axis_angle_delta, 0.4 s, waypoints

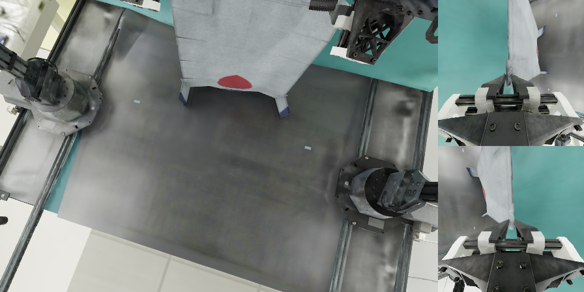R 168 -141 469, 51 37 -77, 83 0 55, 12. L 166 96 469, 53 -38 -76, -83 -2 -56, 12. Camera -167 -59 804, 22 6 -97, 29 -96 1

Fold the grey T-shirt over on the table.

right position: -5.4 -2.1 -3.0; rotation: 0.03 1.00 0.01 10.9; gripper: 0.0
left position: -5.2 -2.0 -3.3; rotation: 0.06 1.00 -0.03 11.1; gripper: 0.0
